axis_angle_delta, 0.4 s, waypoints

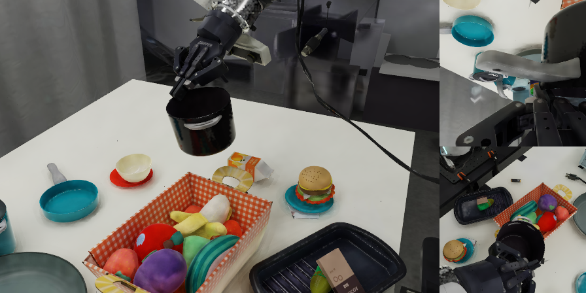R 657 -247 241, 28 71 -65, -92 38 2, 6. Camera 298 379 556, 35 -78 -52, -91 -40 0

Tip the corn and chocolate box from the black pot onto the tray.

position: 6.2 0.5 -0.6; rotation: 0.76 -0.47 -0.45 7.8; gripper: 0.0
